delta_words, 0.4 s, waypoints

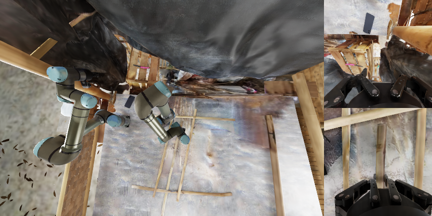R 162 1073 -141, 0 100 0, 97 0 -25, 29. L -540 683 387, 3 88 48, -100 0 5, 88. Camera 1103, -3 99 15, 100 3 0

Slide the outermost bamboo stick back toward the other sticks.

R right 9 up 4 away 34 close 28
